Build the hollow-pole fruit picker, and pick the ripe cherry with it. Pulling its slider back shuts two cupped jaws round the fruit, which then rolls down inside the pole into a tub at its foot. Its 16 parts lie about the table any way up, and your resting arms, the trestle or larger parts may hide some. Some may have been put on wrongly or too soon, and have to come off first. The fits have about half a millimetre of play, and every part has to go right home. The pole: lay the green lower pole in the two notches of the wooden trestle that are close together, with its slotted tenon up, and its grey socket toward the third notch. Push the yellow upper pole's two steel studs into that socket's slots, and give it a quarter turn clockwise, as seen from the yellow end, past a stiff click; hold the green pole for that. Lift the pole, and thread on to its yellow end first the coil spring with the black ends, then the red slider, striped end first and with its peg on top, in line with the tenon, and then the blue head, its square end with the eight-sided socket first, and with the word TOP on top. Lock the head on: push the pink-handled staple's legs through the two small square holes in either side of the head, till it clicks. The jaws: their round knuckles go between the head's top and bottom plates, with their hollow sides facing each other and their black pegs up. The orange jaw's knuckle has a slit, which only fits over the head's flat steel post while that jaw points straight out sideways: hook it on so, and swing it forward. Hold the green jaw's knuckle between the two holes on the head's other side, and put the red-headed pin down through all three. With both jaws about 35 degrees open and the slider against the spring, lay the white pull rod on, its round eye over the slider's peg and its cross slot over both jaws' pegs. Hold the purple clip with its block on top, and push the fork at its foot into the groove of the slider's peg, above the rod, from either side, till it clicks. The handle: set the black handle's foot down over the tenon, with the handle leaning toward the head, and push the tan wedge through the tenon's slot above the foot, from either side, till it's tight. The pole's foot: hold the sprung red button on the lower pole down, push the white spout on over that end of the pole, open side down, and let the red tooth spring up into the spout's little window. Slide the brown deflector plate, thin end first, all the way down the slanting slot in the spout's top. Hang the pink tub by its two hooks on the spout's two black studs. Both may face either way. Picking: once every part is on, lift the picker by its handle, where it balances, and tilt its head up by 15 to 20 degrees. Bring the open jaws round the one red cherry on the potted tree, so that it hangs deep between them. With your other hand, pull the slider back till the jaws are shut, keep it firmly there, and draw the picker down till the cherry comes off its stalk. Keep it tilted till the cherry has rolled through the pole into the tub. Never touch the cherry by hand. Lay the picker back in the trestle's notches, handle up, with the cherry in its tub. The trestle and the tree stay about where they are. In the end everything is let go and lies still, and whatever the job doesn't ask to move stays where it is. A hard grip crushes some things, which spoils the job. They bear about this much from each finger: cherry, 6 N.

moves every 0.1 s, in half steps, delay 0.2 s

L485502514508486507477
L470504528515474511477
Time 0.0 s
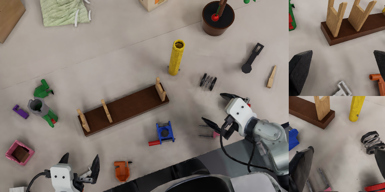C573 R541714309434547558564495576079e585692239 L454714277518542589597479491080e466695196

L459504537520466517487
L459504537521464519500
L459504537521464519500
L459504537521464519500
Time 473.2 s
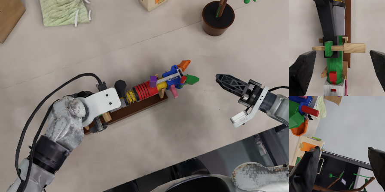C573 R540685319414508551478405479062e589645265 L469700303527593526537515408069e441652250

L499504497
L499504497
hold
hold
hold
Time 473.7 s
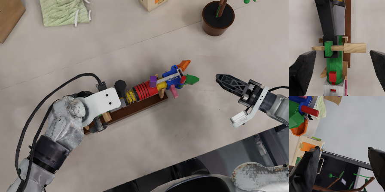C573 R540685319414508551478405479062e589645265 L469700303527593526538514408069e441652250

hold
L500502500502500501494
L500502500502500501494
L501502498500500500488
L503500499500502500488
L503500499500500500488
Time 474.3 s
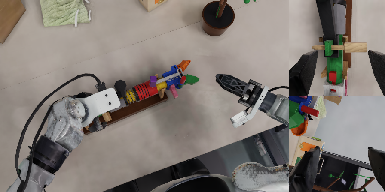C573 R540685319414508551478405479062e589645265 L469700303527593526538515409061e441652250

L503502499500500500488
L503502499500500500488
L501502498500500500488
L501502498500500500494
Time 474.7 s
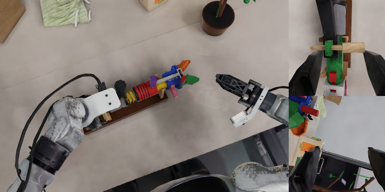C573 R540685319414508551478405479062e589645265 L469700303527593526538515409051e441652250

L501502498500500500494
L501502498500500500494
L501502498500500500504
hold
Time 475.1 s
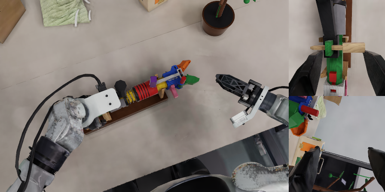C573 R540685319414508551478405479062e589645265 L469700303527593527538516409051e441652249

L501502498498500499517
L501502498498500499517
L500500500500500500512
hold
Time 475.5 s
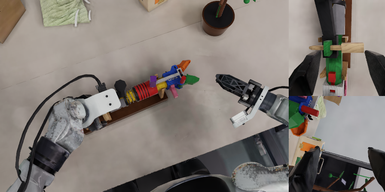C573 R540685319414508551478405479062e589645265 L469701302527593526538514409066e441652249

hold
hold
hold
L489472494
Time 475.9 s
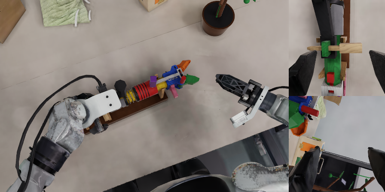C573 R540685319414508551478405479062e589645265 L469701302527593526538514409068e441652248

L480448485
L475430479
L476430477
L483456486
L491480495
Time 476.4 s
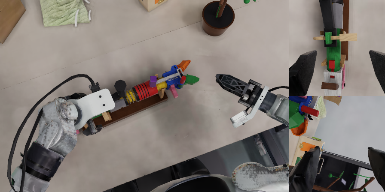C573 R540685319414508551478405479062e589645265 L466690299528593526538514409068e441649245

L496496499
L496496501
L497496503
L497498503
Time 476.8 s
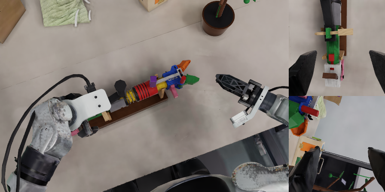C573 R540685319414508551478405479062e589645265 L465688298528593525538513408068e441647244

L497498503
hold
hold
hold
